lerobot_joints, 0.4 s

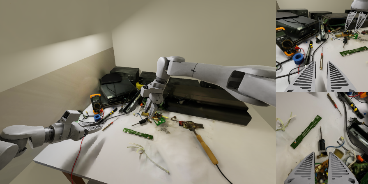R joints 7 -29 -84 -77 5 -24 78, 417 -37 75, -5 23 -97, 93 36 4, 45. L joints 103 38 -26 -129 -26 42 -38, 324 263 70, 66 -48 -57, -58 -81 1, 36. Base. Camera -115 28 586, 84 0 -54, 0 -100 0
{"right_j1.pos": 6.8, "right_j2.pos": -29.3, "right_j3.pos": -83.7, "right_j4.pos": -77.3, "right_j5.pos": 4.9, "right_j6.pos": -24.3, "right_j7.pos": 78.1, "right_grip.pos": 38, "left_j1.pos": 103.3, "left_j2.pos": 38.3, "left_j3.pos": -26.1, "left_j4.pos": -129.1, "left_j5.pos": -25.7, "left_j6.pos": 41.8, "left_j7.pos": -38.4, "left_grip.pos": 30, "forward.pos": 0.0, "left.pos": 0.0, "turn_left.pos": 0.0}

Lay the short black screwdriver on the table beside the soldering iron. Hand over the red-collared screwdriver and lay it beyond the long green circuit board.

{"right_j1.pos": 11.2, "right_j2.pos": -24.5, "right_j3.pos": -90.7, "right_j4.pos": -70.0, "right_j5.pos": 9.8, "right_j6.pos": -19.0, "right_j7.pos": 77.1, "right_grip.pos": 37, "left_j1.pos": 102.2, "left_j2.pos": 39.5, "left_j3.pos": -25.0, "left_j4.pos": -127.8, "left_j5.pos": -25.3, "left_j6.pos": 41.4, "left_j7.pos": -39.0, "left_grip.pos": 30, "forward.pos": 0.0, "left.pos": 0.1, "turn_left.pos": 0.0}
